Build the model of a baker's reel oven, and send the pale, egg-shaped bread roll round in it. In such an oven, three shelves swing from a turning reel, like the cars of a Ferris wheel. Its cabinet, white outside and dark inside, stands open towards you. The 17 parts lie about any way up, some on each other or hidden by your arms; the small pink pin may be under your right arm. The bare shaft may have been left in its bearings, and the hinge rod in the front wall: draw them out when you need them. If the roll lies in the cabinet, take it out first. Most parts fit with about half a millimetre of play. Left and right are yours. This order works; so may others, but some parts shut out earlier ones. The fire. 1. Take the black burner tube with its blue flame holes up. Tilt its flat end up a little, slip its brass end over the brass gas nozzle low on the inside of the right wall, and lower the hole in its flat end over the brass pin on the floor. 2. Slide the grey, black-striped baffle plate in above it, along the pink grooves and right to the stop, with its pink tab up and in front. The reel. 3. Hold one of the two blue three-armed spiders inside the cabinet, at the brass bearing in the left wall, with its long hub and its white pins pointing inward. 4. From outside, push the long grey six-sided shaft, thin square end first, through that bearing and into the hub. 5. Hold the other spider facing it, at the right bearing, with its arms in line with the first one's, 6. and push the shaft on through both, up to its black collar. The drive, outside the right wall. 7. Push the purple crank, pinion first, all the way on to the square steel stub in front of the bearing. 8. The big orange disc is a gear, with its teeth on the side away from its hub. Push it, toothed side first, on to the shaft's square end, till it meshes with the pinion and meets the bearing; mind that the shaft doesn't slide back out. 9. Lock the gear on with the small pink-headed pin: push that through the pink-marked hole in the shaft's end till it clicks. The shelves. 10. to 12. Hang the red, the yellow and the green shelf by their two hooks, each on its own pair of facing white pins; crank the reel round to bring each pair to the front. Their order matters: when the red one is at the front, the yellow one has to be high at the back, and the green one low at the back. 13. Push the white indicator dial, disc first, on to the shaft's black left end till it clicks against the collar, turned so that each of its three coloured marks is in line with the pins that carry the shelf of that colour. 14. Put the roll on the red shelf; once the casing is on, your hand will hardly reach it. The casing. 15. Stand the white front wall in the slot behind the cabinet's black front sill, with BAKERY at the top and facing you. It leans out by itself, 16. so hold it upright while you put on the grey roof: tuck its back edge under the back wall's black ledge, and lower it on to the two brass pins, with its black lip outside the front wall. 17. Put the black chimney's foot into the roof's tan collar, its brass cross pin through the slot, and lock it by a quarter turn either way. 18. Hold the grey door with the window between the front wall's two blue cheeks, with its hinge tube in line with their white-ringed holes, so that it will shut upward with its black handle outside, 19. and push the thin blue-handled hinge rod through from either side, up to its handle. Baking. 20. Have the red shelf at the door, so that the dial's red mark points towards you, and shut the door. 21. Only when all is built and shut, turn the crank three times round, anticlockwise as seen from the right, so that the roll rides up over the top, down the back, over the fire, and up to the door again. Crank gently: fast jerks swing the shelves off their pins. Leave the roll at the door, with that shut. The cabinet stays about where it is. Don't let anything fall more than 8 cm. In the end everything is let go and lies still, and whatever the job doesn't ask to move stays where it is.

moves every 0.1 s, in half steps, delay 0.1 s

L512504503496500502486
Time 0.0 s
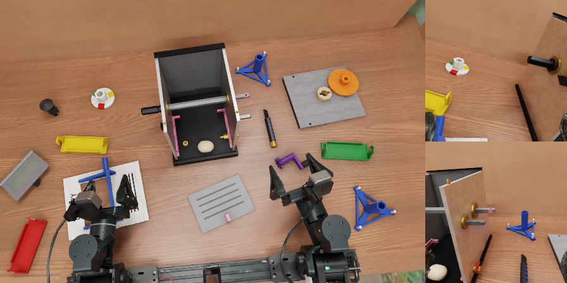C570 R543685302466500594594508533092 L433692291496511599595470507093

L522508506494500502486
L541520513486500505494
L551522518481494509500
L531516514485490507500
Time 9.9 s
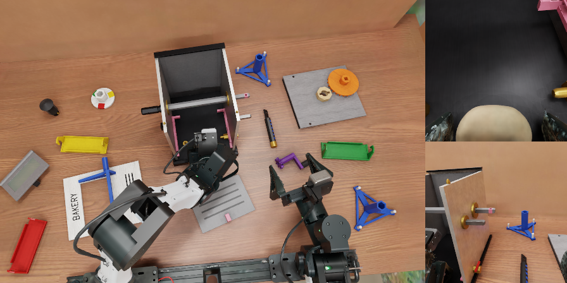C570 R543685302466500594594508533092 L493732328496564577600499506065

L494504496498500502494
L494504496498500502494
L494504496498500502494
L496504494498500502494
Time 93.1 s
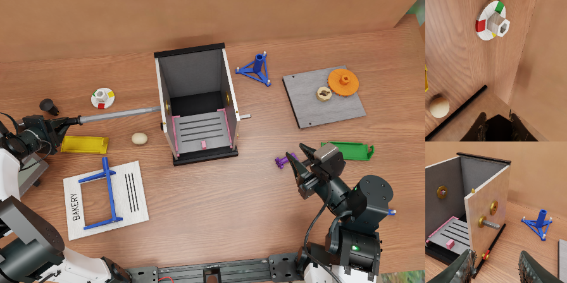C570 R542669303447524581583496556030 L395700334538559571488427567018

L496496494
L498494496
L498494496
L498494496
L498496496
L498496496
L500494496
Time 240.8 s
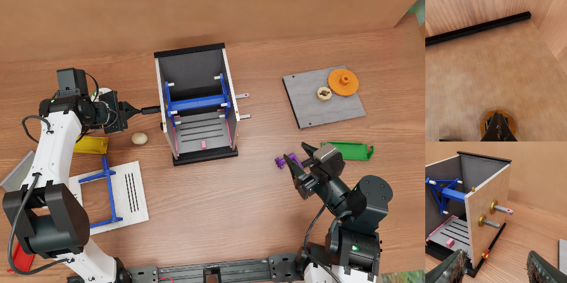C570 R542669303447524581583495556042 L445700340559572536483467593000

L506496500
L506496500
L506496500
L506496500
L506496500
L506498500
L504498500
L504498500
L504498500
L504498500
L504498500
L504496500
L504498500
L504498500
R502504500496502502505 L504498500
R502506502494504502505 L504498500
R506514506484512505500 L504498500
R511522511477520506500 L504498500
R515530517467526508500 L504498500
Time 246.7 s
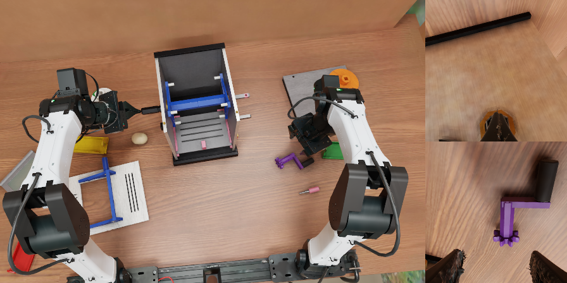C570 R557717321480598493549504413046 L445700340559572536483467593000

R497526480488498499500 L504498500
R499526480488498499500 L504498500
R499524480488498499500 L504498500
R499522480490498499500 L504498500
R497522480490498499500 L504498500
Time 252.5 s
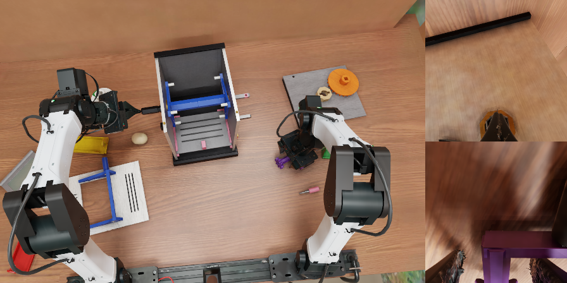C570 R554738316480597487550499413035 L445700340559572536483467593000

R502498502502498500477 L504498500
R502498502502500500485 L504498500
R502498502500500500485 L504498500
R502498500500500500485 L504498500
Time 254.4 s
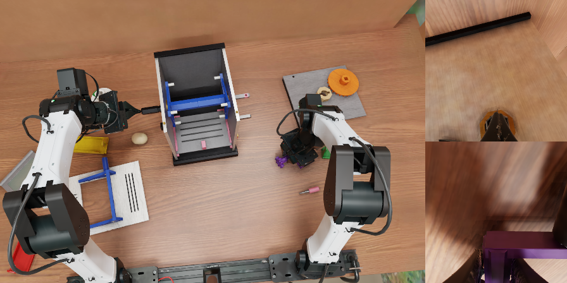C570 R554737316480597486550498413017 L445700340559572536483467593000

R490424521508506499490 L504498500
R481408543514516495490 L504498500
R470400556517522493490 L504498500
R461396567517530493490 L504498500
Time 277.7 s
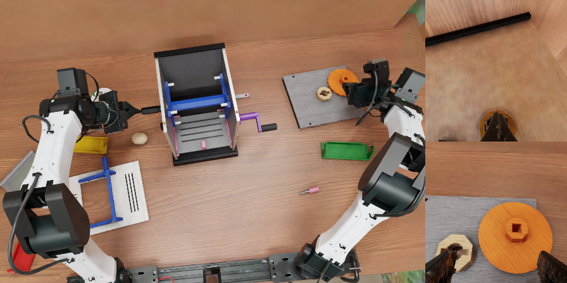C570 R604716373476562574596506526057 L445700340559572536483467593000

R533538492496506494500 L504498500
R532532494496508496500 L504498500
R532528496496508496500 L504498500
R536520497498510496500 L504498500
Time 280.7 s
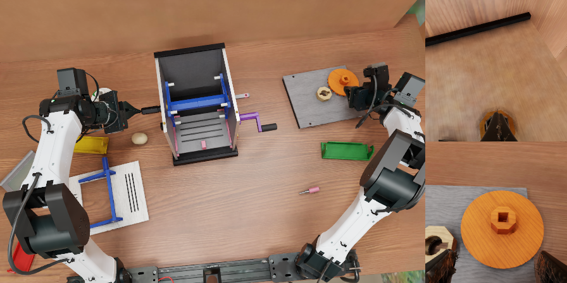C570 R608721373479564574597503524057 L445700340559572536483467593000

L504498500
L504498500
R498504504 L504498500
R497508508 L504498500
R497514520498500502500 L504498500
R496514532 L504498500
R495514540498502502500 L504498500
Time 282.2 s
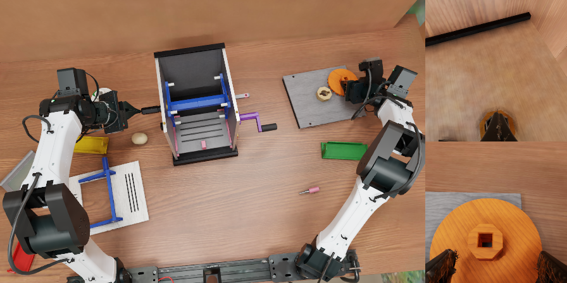C570 R609729382480565573597503523057 L445700340559572536483467593000

R483508517 L504498500
R483508519 L504498500
R483506517 L504498500
R483504515 L504498500
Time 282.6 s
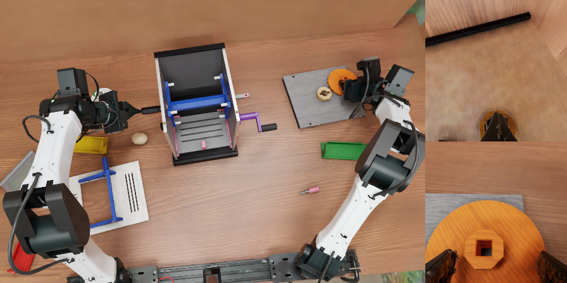C570 R609731384480566573597504523057 L445700340559572536483467593000

R483500511 L504498500
R485498509 L504498500
R485496509 L504498500
R485496509 L504498500
R485496507 L504498500
R485496507 L504498500
R485496507 L504498500
R485498507 L504498500
R483498507 L504498500
R485496507 L504498500
R483498507 L504498500
R485498507 L504498500
R485496507 L504498500
R483498507 L504498500
R483498507 L504498500
R483498507 L504498500
R485496507 L504498500
R483498507 L504498500
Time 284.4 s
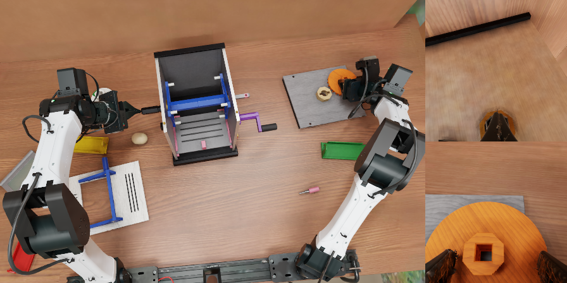C570 R608732385480566573597504523057 L445700340559572536483467593000

R487498507 L504498500
R490498505 L504498500
R492496505 L504498500
R492498503 L504498500
R492496505 L504498500
R492498503 L504498500
R492498503 L504498500
R492498503 L504498500
R492498503 L504498500
R492498503 L504498500
R494498504 L504498500
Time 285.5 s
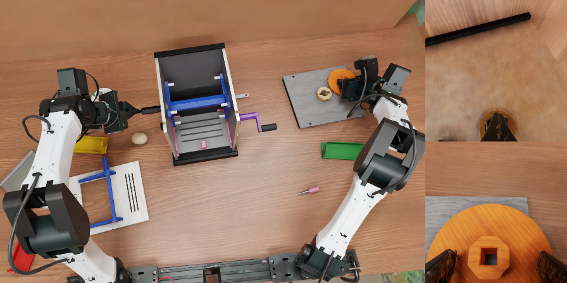C570 R607732385480566573597504523057 L445700340559572536483467593000

R496498504 L504498500
R498496502 L504498500
L504498500
L504498500
R500498502498500500460 L504498500
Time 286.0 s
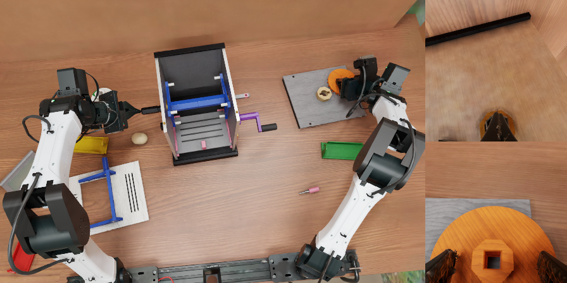C570 R607732385480566573597505523057 L445700340559572536483467593000

R500498502498500500460 L504498500
R500500502500500500464 L504498500
R498502500500500500473 L504498500
R498500500500500500474 L504498500
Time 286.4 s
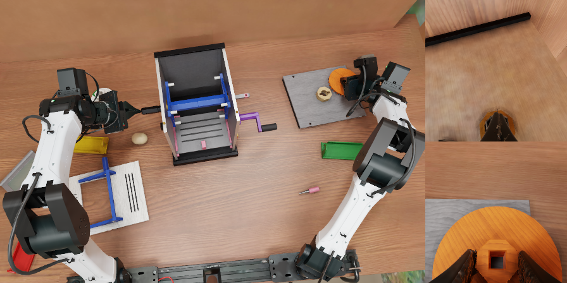C570 R607731386480566572597505523028 L445700340559572536483467593000

R498500500500500500474 L504498500
L504498500
L504498500
L504498500
L504498500
L504498500
L504498500
L504498500
L504498500
R498494498 L504498500
R498488498 L504498500
R498470498 L504498500
R498452498 L504498500
R496430498500500502490 L504498500
R496408500502500502490 L504498500
R488398505501504508490 L504498500
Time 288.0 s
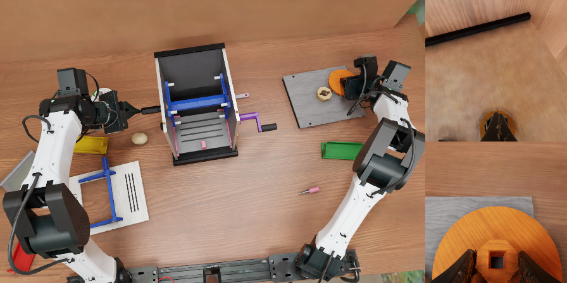C570 R606731384479569569597508522028 L445700340559572536483467593000

R481390511503506510490 L504498500
R467390514501510518490 L504498500
R455394513496512526490 L504498500
R447404510492516531490 L504498498
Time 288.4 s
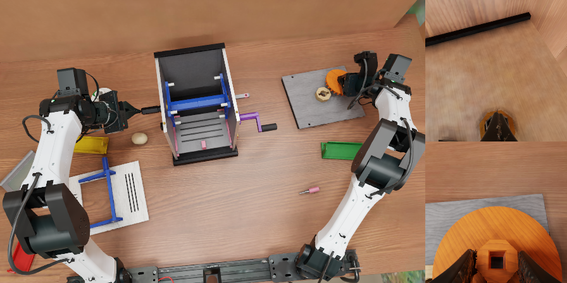C570 R601726383475573564597519517028 L445700340559572536483467593000

R445410508491518535490 L504498500
R446412504489520535490 L504498500
R444410502487520537490 L504498500
R444408502487522535490 L504498500
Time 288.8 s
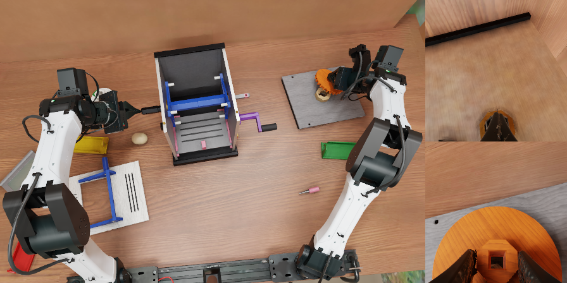C570 R592723382467577555593537504028 L445700340559572536483467593000

R442408500485522535490 L504498500
R442412494483522535490 L504498500
R442410494483522535490 L504498500
R442414492482524533490 L504498500
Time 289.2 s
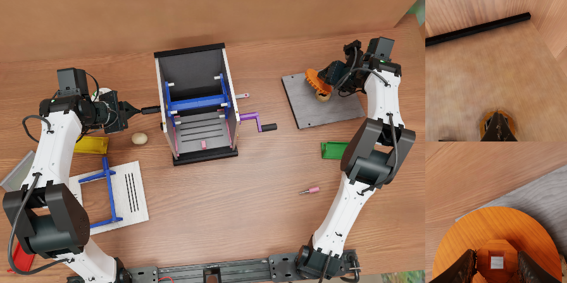C570 R582719380460579546584552485028 L445700340559572536483467593000

R443416490482524533490 L504498500
R443420488480524531490 L504498500
R443422484478524530490 L504498500
R445426484478526528490 L504498500
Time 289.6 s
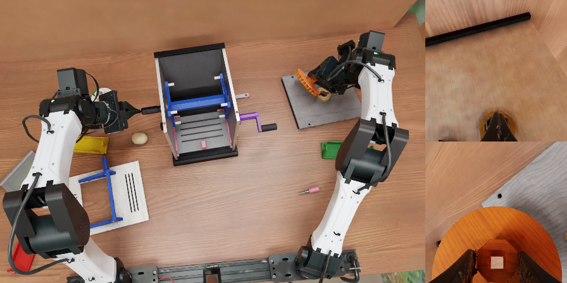C570 R572715376453580537573559465028 L445700340559572536483467593000

R445436482476526528490 L504498500
R443440480474526528490 L504498500
R445438480474526526490 L504498500
R445440480472526526490 L504498500
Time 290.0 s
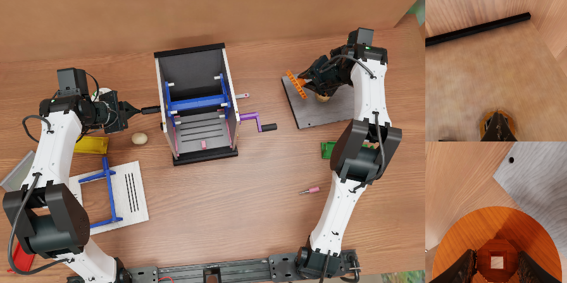C570 R563713372447580528560558444028 L445700340559572536483467593000

R447444478470526524490 L504498500
R448446476470526524490 L504498500
R448454474468526522490 L504498500
R450458472464528521490 L504498500
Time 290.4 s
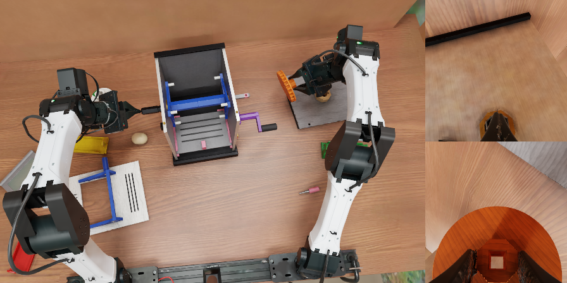C570 R554709367443580519546550427028 L445700340559572536483467593000

R450454474464528519490 L504498500
R452456472465528517490 L504498500
R452462470463528517490 L504498500
R454466471463526515490 L504498500
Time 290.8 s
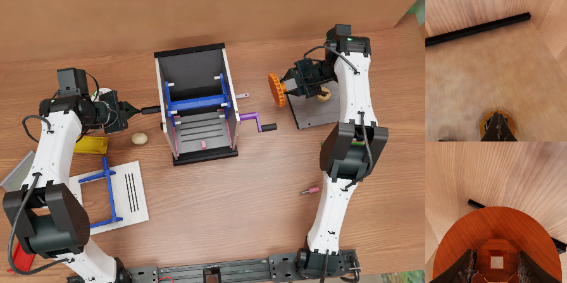C570 R546706361439579509532535412028 L445700340559572536483467593000

R456464475469524514490 L504498500
R469468486481518511490 L504498500
R473472486485514509490 L504498500
R475470484487510509490 L504498500
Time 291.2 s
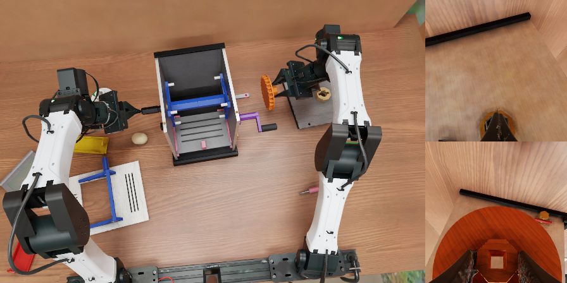C570 R540705358437577503522521405028 L445700340559572536483467593000

R475470482489508507490 L504498500
R479470486495506508490 L504498500
R481468487497504508490 L504498500
R483466485500502506490 L504498500
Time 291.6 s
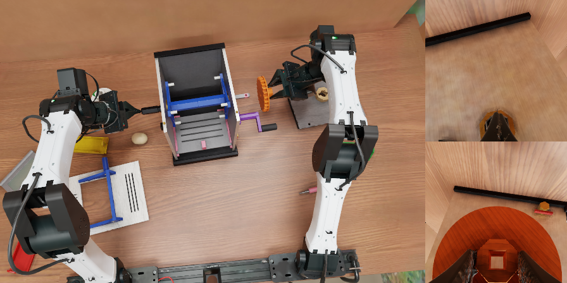C570 R537705357436577500518515403028 L445700340559572536483467593000

R481462487504502506490 L504498500
R483462489504500506490 L504498500
R485458489506500506490 L504498500
R487456491508502505490 L504498500
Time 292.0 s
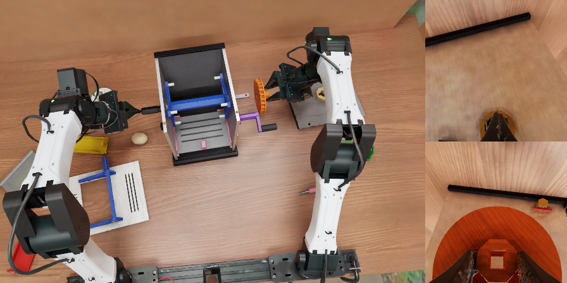C570 R534706355436577498518512402028 L445700340559572536483467593000

R491456491508502505490 L504498500
R493456491508500505490 L504498500
R495458492508500505490 L504498500
R496460494508500505490 L504498500
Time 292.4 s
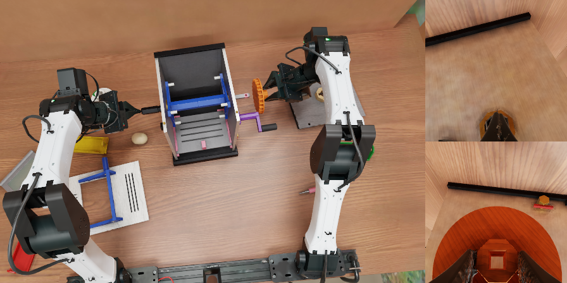C570 R533705355436577498517512402028 L445700340559572536483467593000

R496460494508500505490 L504498500
R496460494508500505490 L504498500
R496460494508500505490 L504498498
R496460494508500505490 L504498500
R496464494506500504490 L504498500
R498478496 L504498500
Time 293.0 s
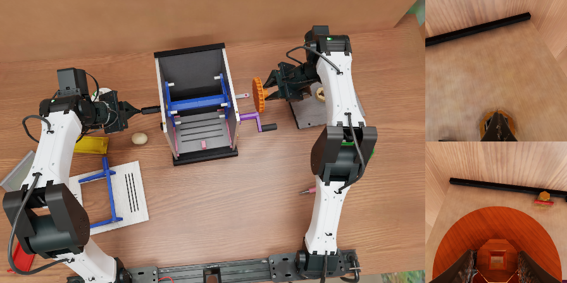C570 R533702355435576500517515403028 L445700340559572536483467593000

R500494498 L504498500
L504498500
L504498500
R500502498 L504498500
R498502498 L504498500
R494502498 L504498500
R490502495498498502490 L504498500
R486500493 L504498500
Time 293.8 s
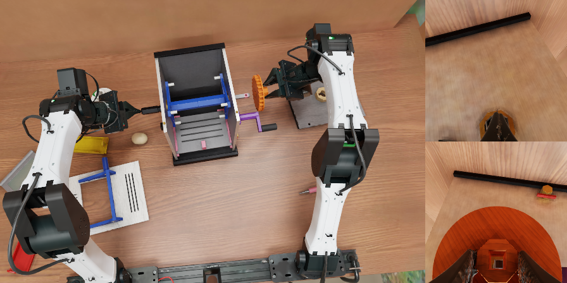C570 R532700355434575501517516403028 L445700340559572536483467593000

R484500495 L504498500
R488500495 L504498500
R490500495 L504498500
R494500496 L504498498
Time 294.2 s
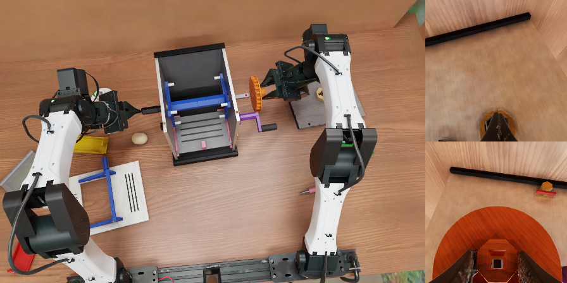C570 R531700354434575500518516403028 L445700340559572536483467593000

R496498498 L504498498
L504498500
R498496500 L504498500
R498496500 L504498500
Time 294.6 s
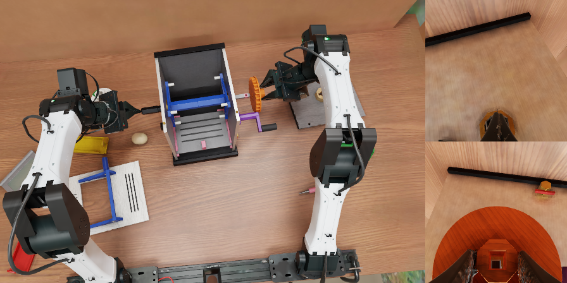C570 R530700354434575499518515403028 L445700340559572536483467593000

L504498500
R498496500 L504498500
R498496500 L504498500
R498496500 L504498500
L504498500
L504498500
L504498498
L504498500
R498502500 L504498500
R496502500 L504498500
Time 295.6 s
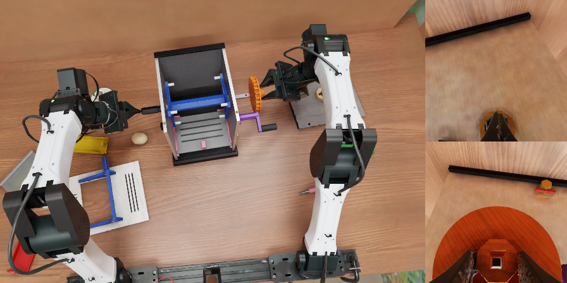C570 R530700354434575500518515403028 L445700340559572536483467593000

R494502500 L504498498
R494500500 L504498500
R494500498 L504498498
R494500498 L504498500
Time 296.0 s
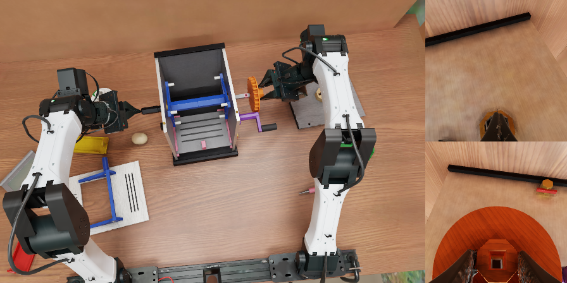C570 R529700354434575500518515403028 L445700340559572536483467593000

R494500498 L504498500
R494500500 L504498500
R494500500 L504498498
R494500500 L504498498
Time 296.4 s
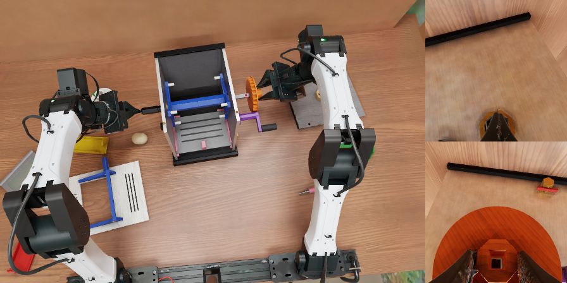C570 R528700353434575500518515403028 L445700340559572536483467593000

R494500498 L504498500
R494498498 L504498500
R494500498 L504498498
R492500497 L504498500
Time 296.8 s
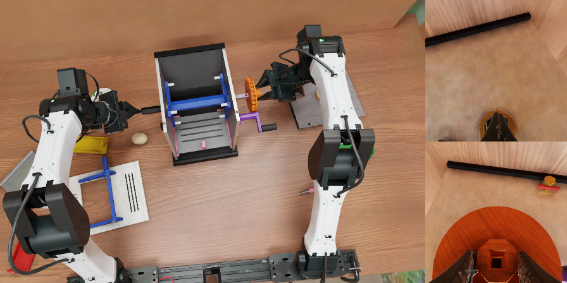C570 R527700353434575500518516403028 L445700340559572536483467593000

R494500500 L504498498
R496500500 L504498500
L504498500
L504498498
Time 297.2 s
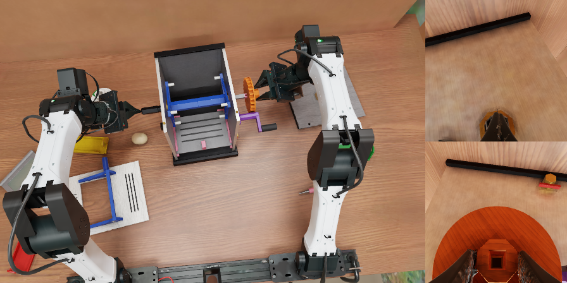C570 R526700353434575500518515403028 L445700340559572536483467593000

L504498498
L504498498
L504498498
L504498500
L504498498
L504498500
R498500500502498500505 L504498498
R496500500 L504498498
R492500497504500500500 L504498498
R490500497506500500500 L504498500
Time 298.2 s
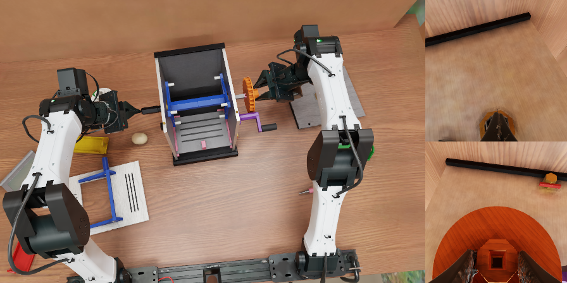C570 R526700353434575500518516403028 L445700340559572536483467593000

R488498495 L504498498
R486500495 L502498498
R482498495 L504498498
R480498495500500502500 L504498498
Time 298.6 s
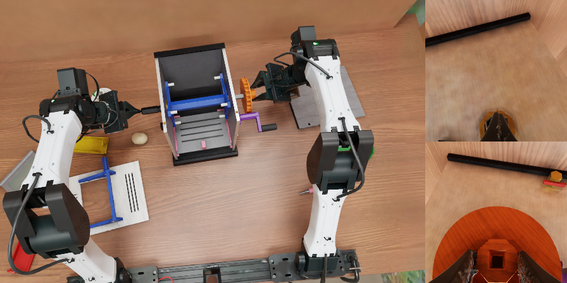C570 R524700353434575502518519403028 L445700340559572536483467593000

R480498495 L504498498
R480498495 L504498498
R476498494 L504498498
R475496492 L504498498
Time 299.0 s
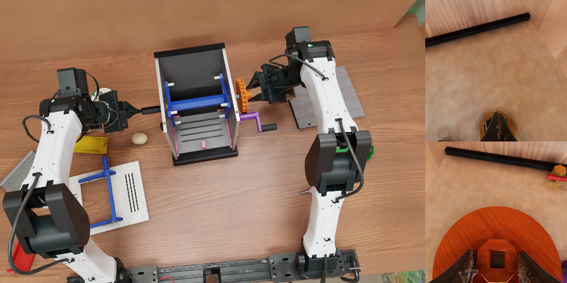C570 R520700352433575502518519404028 L445700340559572536483467593000

R476496492 L504498498
R476496492 L504498498
R478496492 L502498498
R480494493 L502498498
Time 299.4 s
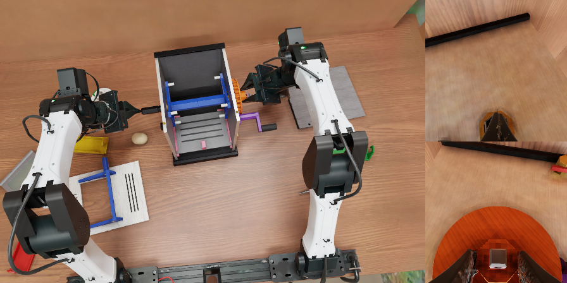C570 R517700352433574502518519404028 L445700340559572537483467593000

R482494493500500502500 L504498498
R476494492 L502498498
R471494490 L502498498
R467492488500496506500 L504498498
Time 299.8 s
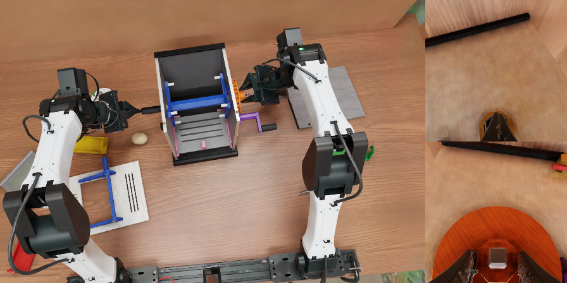C570 R516700352434575503517519403028 L445700340559572537483467593000

R461492487498496506500 L502498498
R457492485498494506500 L502498498
R455492485498494506500 L502498498
R451490484497494508500 L502498498
